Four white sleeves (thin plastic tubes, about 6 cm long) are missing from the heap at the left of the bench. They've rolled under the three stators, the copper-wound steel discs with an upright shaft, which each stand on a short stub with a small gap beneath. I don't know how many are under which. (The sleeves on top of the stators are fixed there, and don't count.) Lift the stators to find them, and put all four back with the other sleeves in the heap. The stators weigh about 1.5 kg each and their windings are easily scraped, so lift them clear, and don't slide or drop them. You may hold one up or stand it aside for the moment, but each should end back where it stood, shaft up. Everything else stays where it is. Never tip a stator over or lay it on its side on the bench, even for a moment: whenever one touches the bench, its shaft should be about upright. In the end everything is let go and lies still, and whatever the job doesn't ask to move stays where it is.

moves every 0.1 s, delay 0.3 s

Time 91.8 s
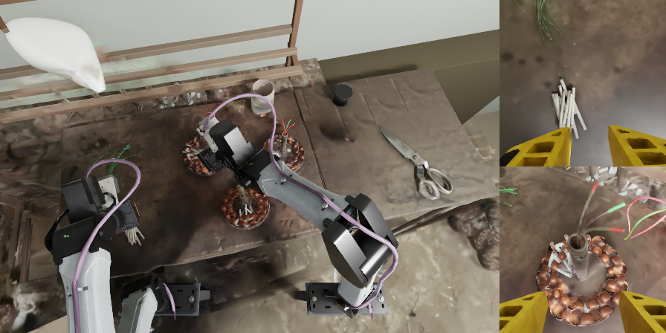C566 R473685346446564555572500570048 L422686299484590540592499538026

R490510512
R496507506498501499485
R500507502498501498485
R503508500498501498492
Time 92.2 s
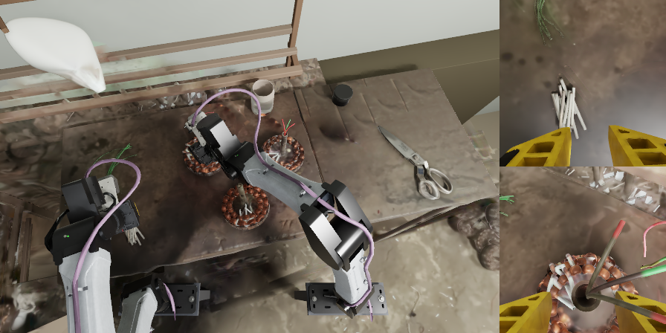C566 R466689352446564554571500570044 L422686299484590540592499538026

R504509499497501498500
R504509499497501498500
R504509499497501498500
R504508499498501498470
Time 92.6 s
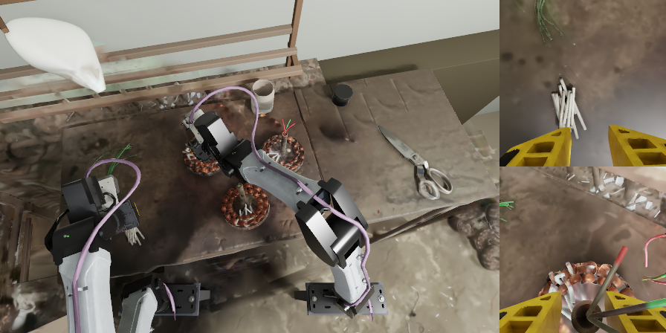C566 R464688353445563555571500570030 L422686299484590540592499538026

R503506499498501498470
R502504499499501499485
R502504500499501499484
R502504500499501499484
R502503499
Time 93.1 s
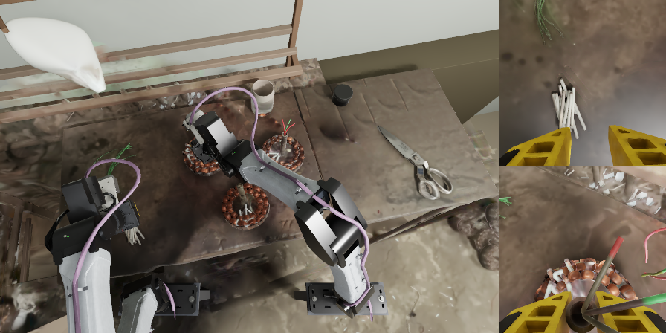C566 R465689353446565554571500570016 L422686299484590540592499538026

R499491502502501502490
R495478505505500506490
R492466508507500509490
R489454511510500512490
R489454511510500512490
R490455511510501511490
R490455511510501511490
R490455511510501511490
R489455511510500511490
R489455510510500512490
R489456510510500511490
R490456510510500511490
R490457510510500511490
R490458510510500511490
R490458510510500510490
R490459510510500510490
R490460510510500510490
R490460510510500510490
R490460510510500510490
R491456509509500510490
R493453507509500509490
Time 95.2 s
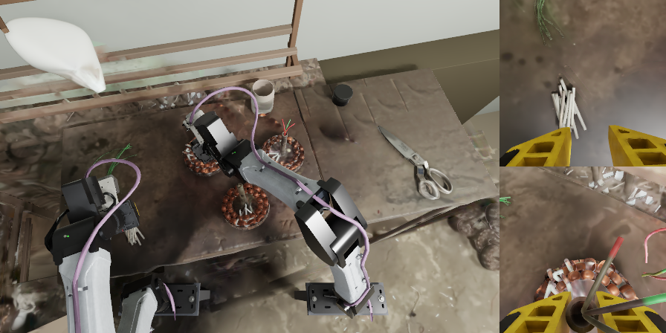C566 R465689353447565554572501570016 L422686299484590540592499538026

R497445504507500508490
R502438500506500506490
R504439498505500505490
R504442497505500505490
R502451499506500506490
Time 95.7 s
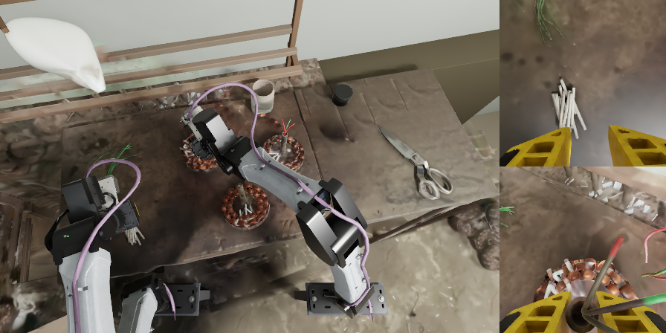C566 R464685354446563555572501570016 L422686299484590540592499538026

R500462501506500506490
R499472501505500506490
R499477501505500505490
R499477501505500505490
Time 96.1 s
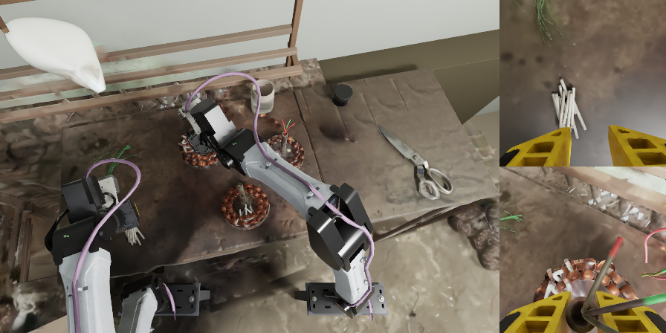C566 R465676353446563555572501570016 L422686299484590540592499538026

R498476502505500505490
R497475502506500506490
R497475503506500506490
R496478504506500506490
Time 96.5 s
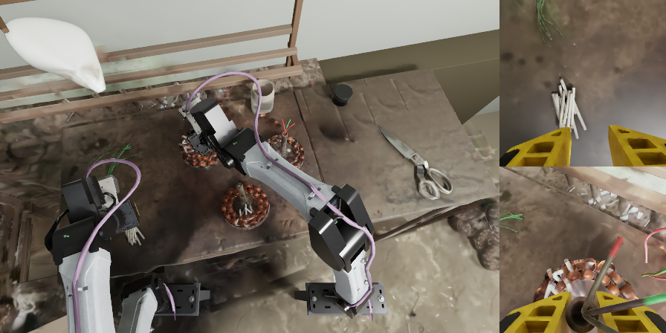C566 R465676352446564555572501570016 L422686299484590540592499538026

R495484505505500506490
R493491506504500505490
R493496506504500504490
R493498507503500504490
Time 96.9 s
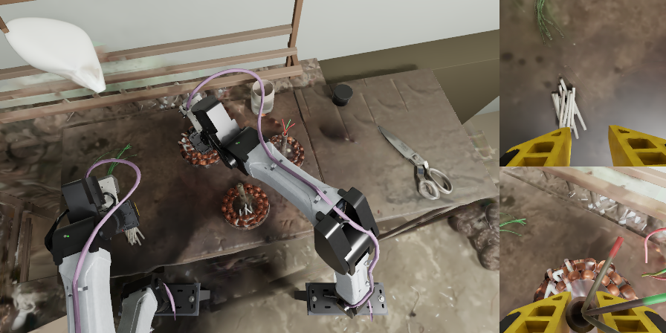C566 R466671352445562556572501570016 L422686299484590540592499538026

R493498507503500504490
R497494504504500504490
R501491501504500504490
R514481493504501504490 L504502505499503500500
R526472484504502504490 L507504510497505500500
R538458477504503504490 L516509525494512500500
R544448475505503505490 L523511537492517501500
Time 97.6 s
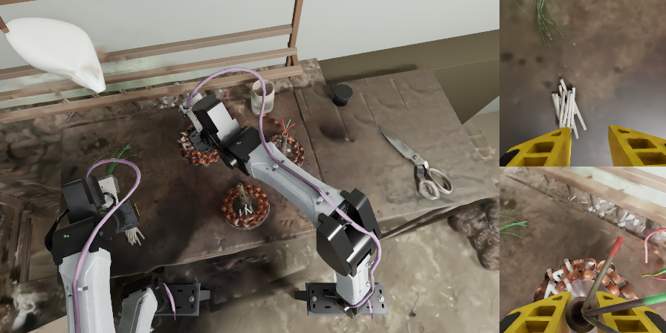C566 R467670351445562556572501570016 L422686299484590540592499538026

R546445475506503506490 L530514550490522502500
R546450475505504505490 L533516556489525502500
R545461475503504503490 L534516559489527502500
R543473475501503500490 L534516560489528502500
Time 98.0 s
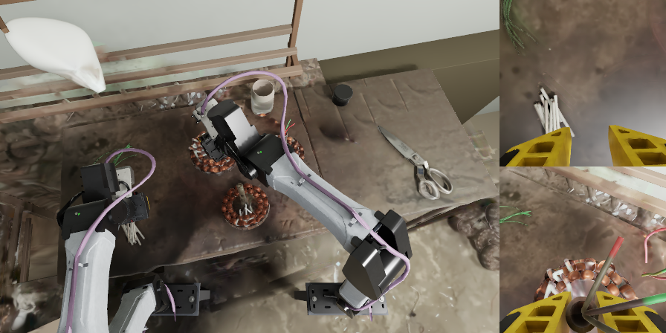C566 R478660341446562556573501569016 L429690306491594534597501523026

R539484478499503499490 L536518559488530502500
R536491481498503497490 L538520556486531502500
R524500489497502497490 L539521551484532502500
R513505496498501498490 L539523546482533501500
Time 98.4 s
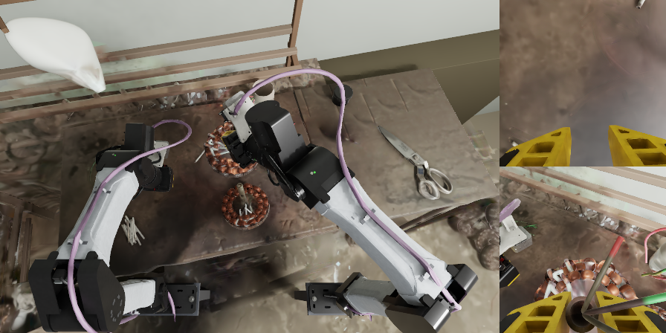C566 R494640330444555562575501566016 L442696326498598522600504494026

R500509505 L534529534482528501500
R492510512 L528536522483522500500
R487509515 L517534504486514500500
R486508516 L510528494489508500500
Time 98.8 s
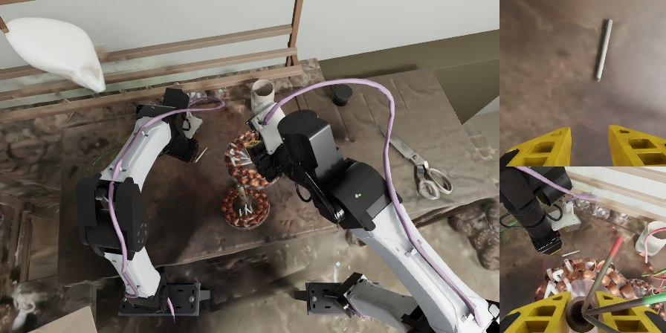C566 R506635322447558562577501564016 L455702349500599512593505463026

R486507516 L505516489492504499500
R486507516 L504508491494503499500
R487507516 L504506491495502499500
R487506516 L504506491495502499500
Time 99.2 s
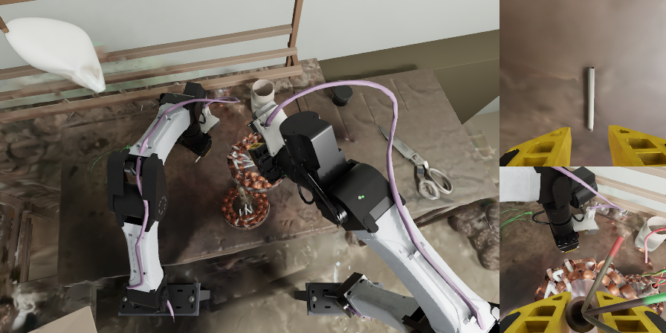C566 R506635321448559562577501564016 L461712355499600504587502450026

R487504515 L504507491495502499500
R489498512504500503490 L503507490495501499500
R491488509506500505490 L503507491495501499500
R492480507508500506490 L502506492496501499500
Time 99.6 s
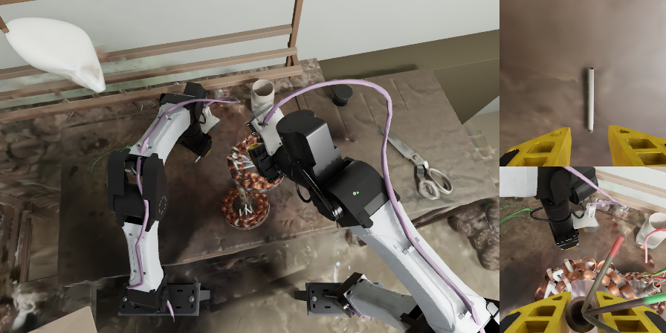C566 R506638322449562560577501564016 L461712355500600504586502449026

R492477507509500507490 L501505494497501500500
R493477508508500507490 L500502496
R493477508508500507490 L499502497
R493477508508500507490 L499502498
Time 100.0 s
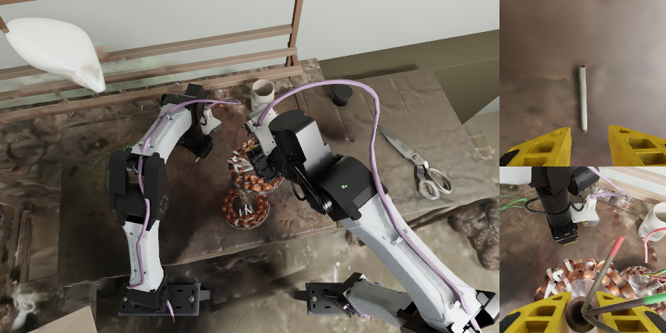C566 R505642323451565558577501564016 L462713354500600501586500448026

R492477508508500507490 L499502498
R493478508508500507490
R493478508508500507490
R493478508508500507490
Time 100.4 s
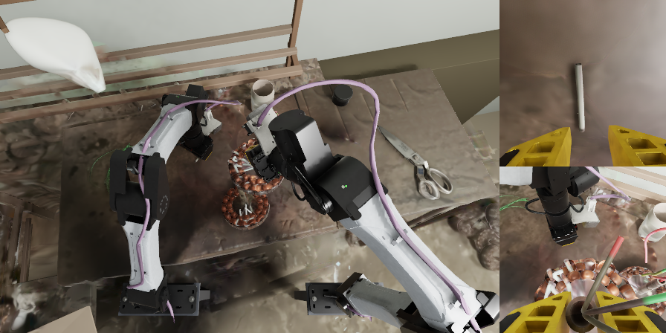C566 R505642323451565558577501564016 L462713353500600500585500448026

R493478508508500507490
R493478508508500507490
R493478508508500507490
R493478508508500507490
R493478508508500507490
R493479508507500507490
R493481508507500507490
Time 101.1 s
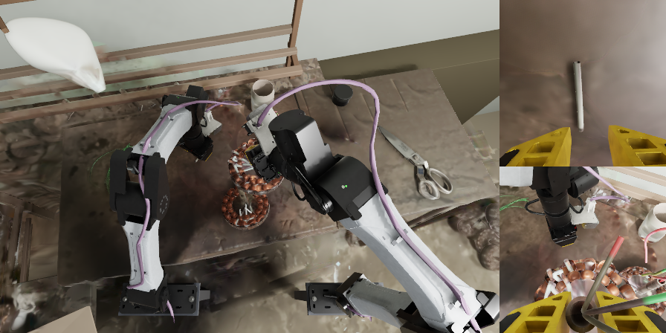C566 R505642323451565558577501564016 L462714353500600499585499448026

R493483507507500507490
R493484507506500506490
R493485507506500506490
R493486508506500506490
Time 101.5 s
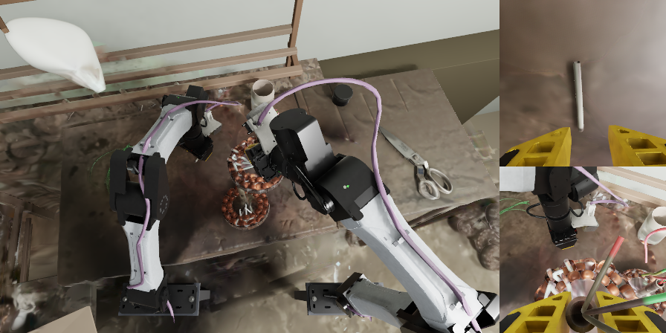C566 R505641323450564559577501564016 L462714353500600499585499448026

R492486508506500506490
R492486508506500506490 L500502503
R493486508506500506490 L500505505
R493486509506501506490 L500510508500501500500
R493486508506500506490 L500515511
R492486508506500506490 L500516511
R492486508506500506490 L501514511
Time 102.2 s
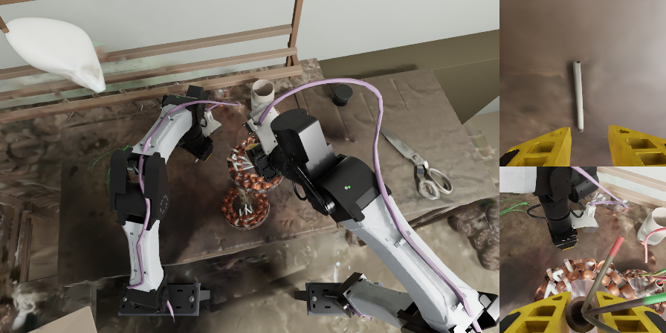C566 R505640323450564559577501564016 L462714352500600499585499448026

R492486508506500506490 L501510509502501500500
R493487509506500505490 L500510507
R493487509506500505490 L500508504500500500493
R492486508506500505490 L499506503500500500493
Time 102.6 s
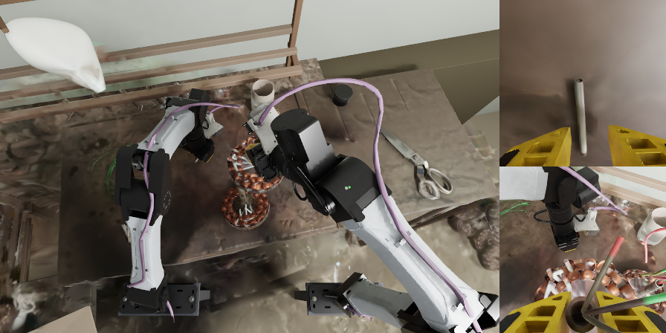C566 R505640323450564559577501564016 L462720354500600498585499447026

R492486508506500506490 L499504502
R492486508506500506490 L500503502
R493486509506500505490 L500503502
R492486508506500505490 L500503501
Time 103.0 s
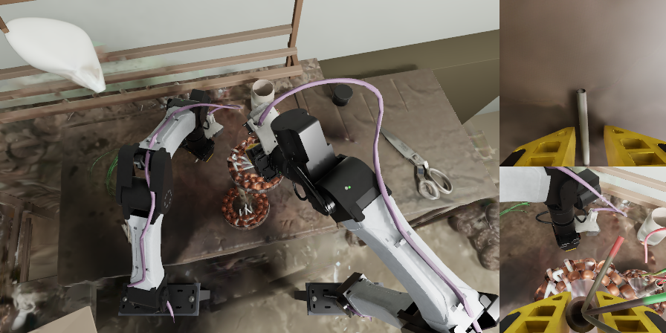C566 R505640323450564559577501564016 L462721355500600498585499447020

R492486508506500505490 L500503501500500500493
R492486508506500506490 L500503501500500500493
R493486509506500506490 L501503501
R493486509506500506490 L501503500
R492486508506500505490 L501503500
R492486508506500505490 L500502500
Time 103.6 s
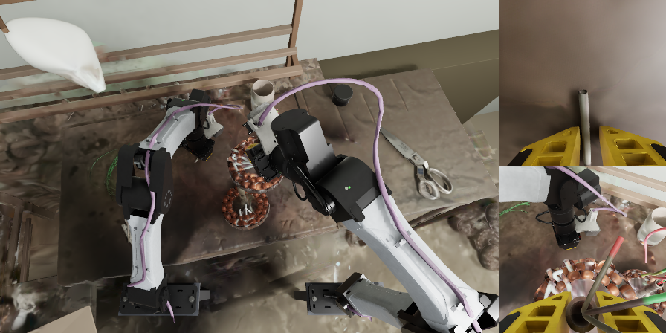C566 R505640323450564559577501564016 L462721355500600499585500447014

R492486508506500505490 L500502500499500499487
R493486509506500506490 L501502500499500499487
R493486509506500506490 L501503499
R493486508506500505490 L501502499
R492486508506500505490 L501502499
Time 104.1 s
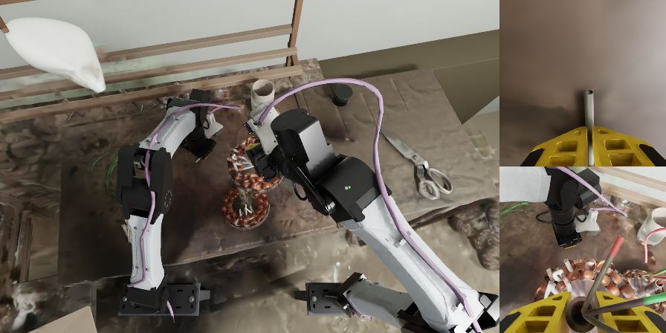C566 R505640323450564559577501564016 L462721355500600499585500447002

R492486508506500505490 L501502499
R493486509506500506490 L501492499
R493486509506500506490 L501481499
R492486508506500505490 L501470500
R492486508506500505490 L501460501502500500500
R492486508506500506490 L501466500
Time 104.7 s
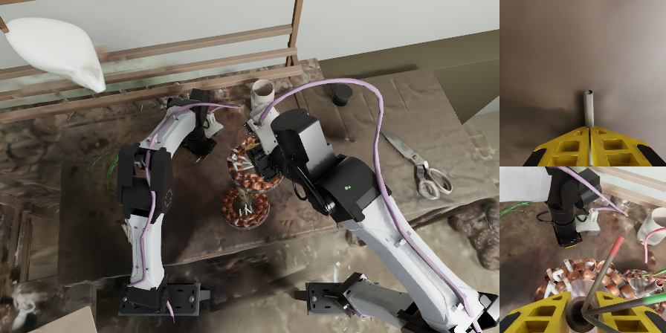C566 R505640323450564559577501564016 L462721355500600498585499447001

R493486509506500506490 L500474498
R493486508506500506490 L499478498
R492486508506500505490 L499478500
R492486508506500505490 L499478502504500499500
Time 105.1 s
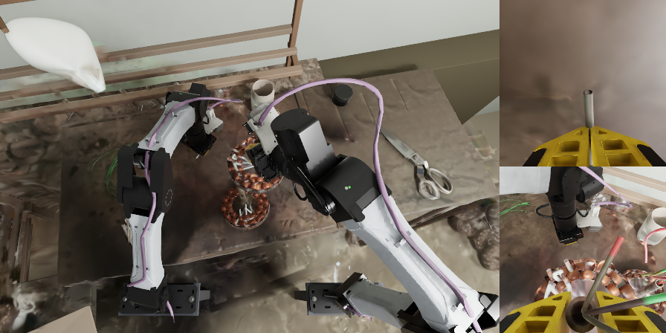C566 R505640323450564559577501564016 L463717356500600497585499447001

R492486508506500506490 L499478503504500499500
R493486509506500506490 L500478503504500499500
R493486508506500506490 L501481504504500499500
R492486508506500505490 L501487503503500500500
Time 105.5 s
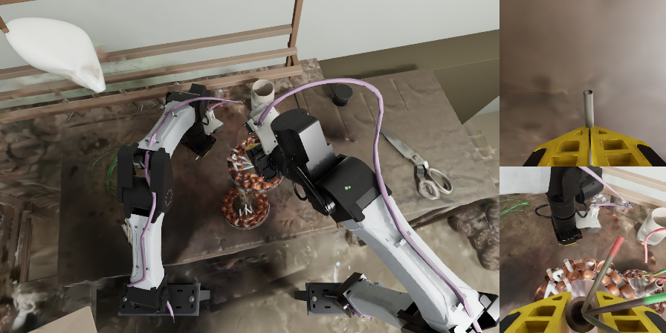C566 R505640323450564559577501564016 L462716355500600496585498447001

R492486508506500506490 L500495501
R493486508506500506490 L500502499
R493486508506500506490 L499504499
R492486508507500505490 L499504499
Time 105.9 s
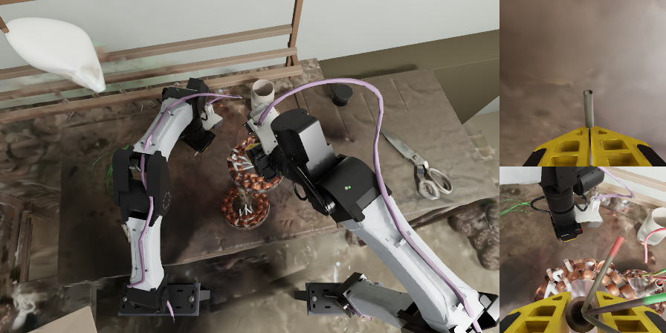C566 R505640323450564559577501564016 L463710356500600500584500446001

R492486508507500506490 L500504499
R493486508507500506490 L500504499
R493486509506501506490 L500504499
R493485509507500506490 L499504500
R493485509507500506490 L499504499
R493485509507500506490 L499504499
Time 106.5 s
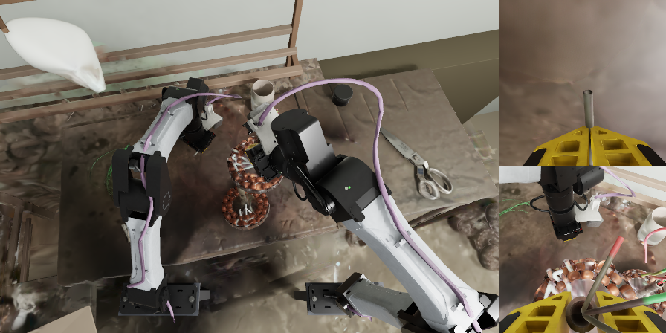C566 R505641323450564559577501564016 L463710356500600500584500446001

R492484508507500506490 L499503499
R492482508507500506490 L499503499
R492481509508500506490 L500503499
R492481509507500506490 L500503499
R492481509507500507490 L499503499
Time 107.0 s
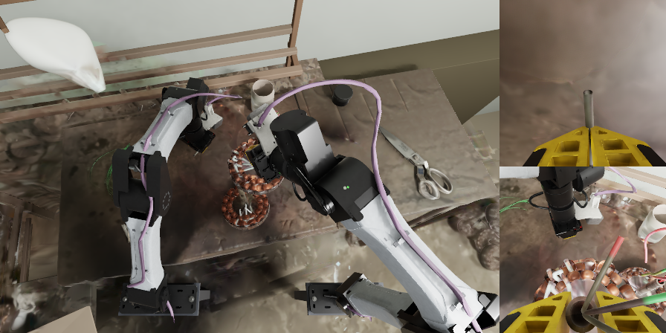C566 R505642323451564558577501564016 L463710356500600500584500446001

R492481509507500507490 L499503499
R492481509507500506490 L499502500
R492481509507500506490
R492481509507500506490
R492481509507500506490 L496501495500498500500
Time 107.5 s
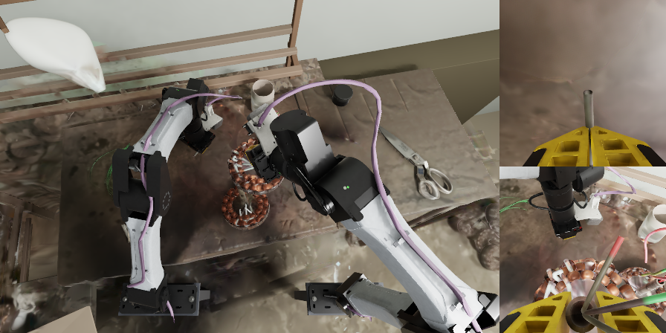C566 R505642323451564558577501564016 L463711356500600499584499446001

R492481509507500507490 L493501490500495500500
R489483510507500507490 L486499478500490500500
R487485512507500506490 L478489473503485499500
R485486513507500506490 L477479479506485499500
R479490518507499506490 L476476482509483499500
R472495522507499506490 L478481481508483500500
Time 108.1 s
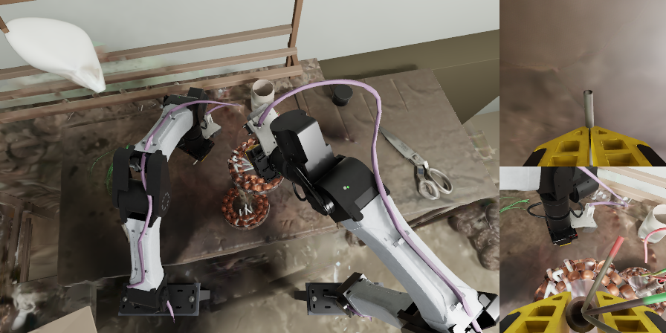C566 R505642323451564558577501564016 L460716349499600493586497450001

R467499526507499506490 L477487475506482500500
R460502530507498507490 L475488473505481500500
R456503532508498507490 L474487473506480500500
R455502533508498508490 L475486473506481500500
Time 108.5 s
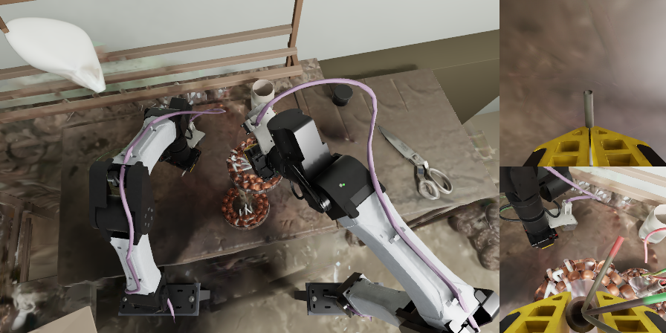C566 R504643324451565558577501564016 L452713339500600495593498464001

R453502533508498508490 L475487473506481500500
R453500533508498508490 L475488473505481500500
R454496532509498509490 L475489472505481500500
R454494532509498510490 L475490471505481501500
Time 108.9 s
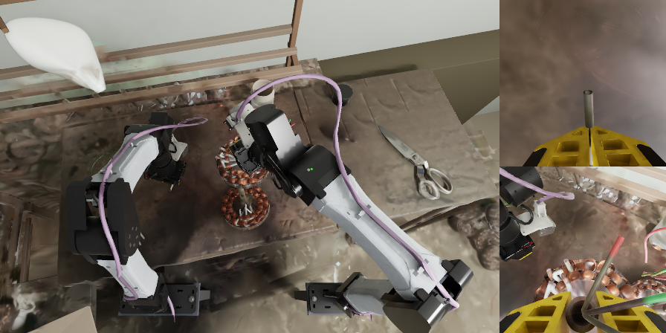C566 R495652331451567556575501566016 L443712328500600495598499482001

R454494532509498510490 L475490470504481501500
R455494531509498509490 L476491470504482501500
R454496531509498509490 L475491470504482501500
R454497529508498509490 L475492468503482501500
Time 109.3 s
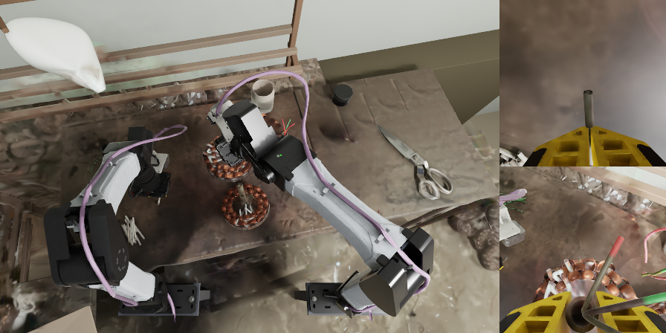C566 R485660339450568554574501567016 L435711317501600496600499501001

R456497528508498508490 L475492469503483501500
R459499525508498508490 L477496470503483500500
R464498522508498509490 L481499472502484500500
R470495519508498509490 L485501477502487500500
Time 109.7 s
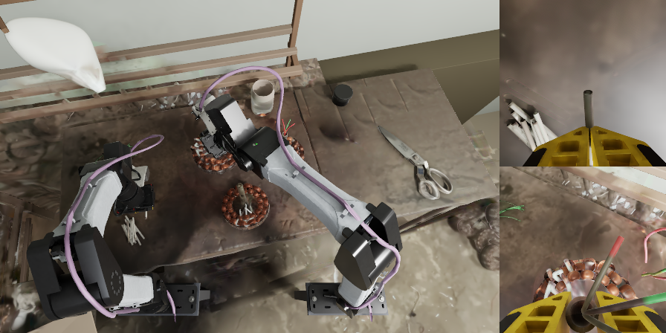C566 R475667346449567554573501568016 L426710307501600498598500520001

R476493515508498508490 L489504485502492501500
R480491513508499508490 L491506491503496501500
R482488511508499509490 L492507494503499502500
R482486510508499509490 L492505497504500502500
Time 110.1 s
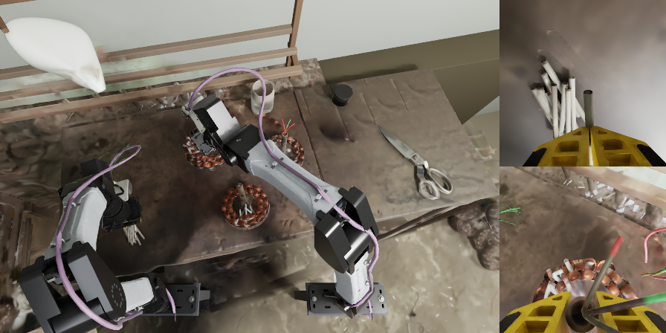C566 R468675351449568553572501569016 L419711297502600497594500535001

R483485509508499509490 L494502499504500502500
R485488508508499508490 L495501501504500502500
R486491506507499507490 L496502501503501502500
R488494505506499507490 L496503501503501501500
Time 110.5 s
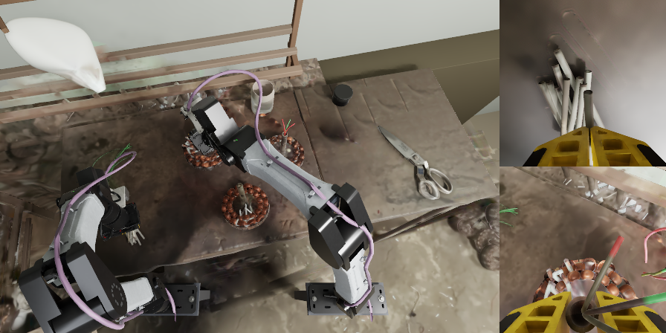C566 R467677353448567554572501569016 L417714294502600497592500539001

R488497504506499506490 L495505500503500501500
R489499504505499506490 L496504500
R489499503505499505490 L497502500
R490500503505499505490 L498500501
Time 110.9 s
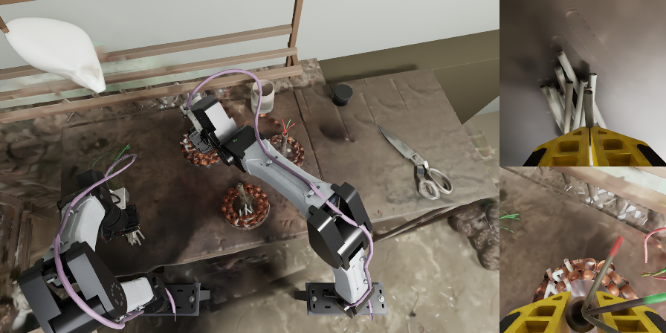C566 R466676354447565555572501569016 L417716294501600498592500538001

R490499503505499505490 L498499501
R490498503505499505490
R490497503505499505490
R490495503505499505490
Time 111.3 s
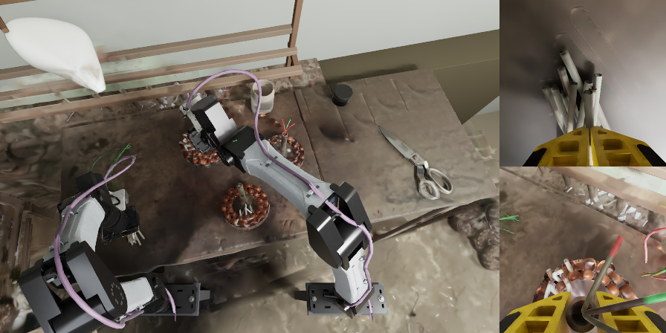C566 R465676354447564555572501569016 L416717293501600499592500539001

R490491505505499506490
R490487507506500507490
R491483509507500507490
R492481510507500507490
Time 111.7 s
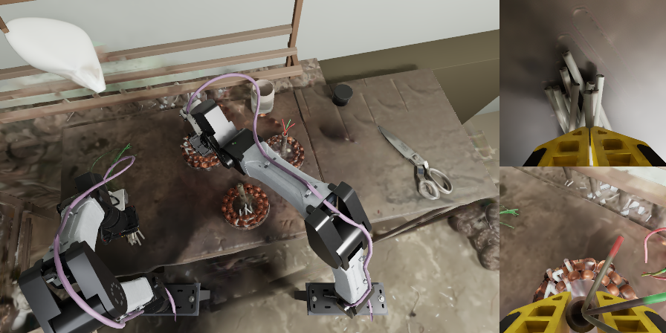C566 R465679353447566554572501570016 L416717293501600499592500538001

R491480510507500508490
R491480510507500508490
R491480510507500508490
R491480510507500508490
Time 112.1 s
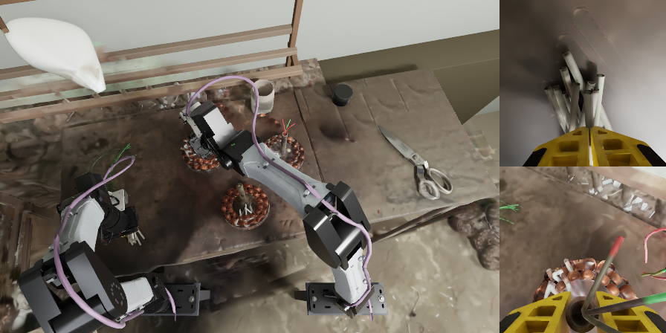C566 R465681352448567553571501570016 L416717293501600499592500538001

R491480510507500508490
R491484510507500508490 L500500500500500500516
R491488510507500508490 L500500500500500500516
R490494509507500508490 L500500500500500500512
R490498509507500508490
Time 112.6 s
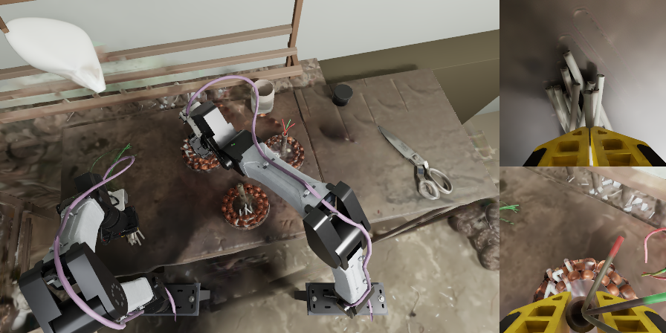C566 R465681352447567553571501570016 L416717293500600499592500538003

R490500509507500507490 L500495500
R490499510507500507490 L501489500
R490498511507500508490 L502475502
R489498512508500508490 L503462504
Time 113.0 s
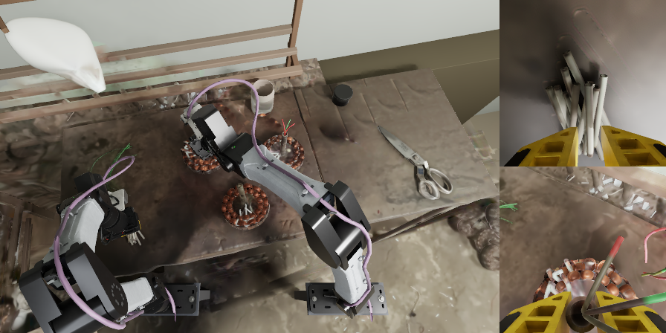C566 R465683352447566553571501570016 L416717293500600500592500538016

R489495511508500508490 L502465505
R489494510507500508490 L507464504499500499510
R490493510507500507490 L514464501497500498510
R490492511507500507490 L515462503497500498505
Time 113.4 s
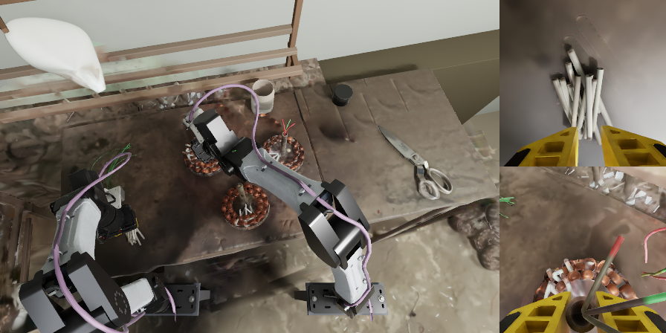C566 R465687352447566553571501570016 L415710295499600502592500538016

R489491511507500507490 L516458505
R489490510507500507490 L518457504497498499500
R490489510507500507490 L516468502497498498500
R491489510506500507490 L513476499497497498500
